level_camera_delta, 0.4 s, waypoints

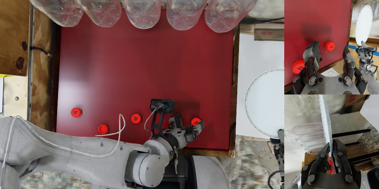R 357 1010 -94, -14 25 96, 4 97 -25, 6. L 88 980 -65, 57 71 41, 79 -62 -2, 61. Camera 1018, -6 100 2, 100 6 0

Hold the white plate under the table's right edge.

R486568477499511501494 L500500500500500500499
